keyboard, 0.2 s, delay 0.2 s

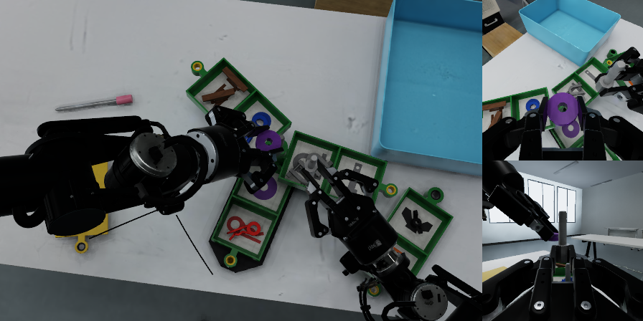R 111 822 200, -65 -19 74, 75 0 66, 21. L 42 799 240, 62 71 34, 49 -1 -87, 39. Camera 1019, 0 97 25, 100 0 0

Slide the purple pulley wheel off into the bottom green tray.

R> f1 x21 L> f27 s5 k1 q1 j1 x39
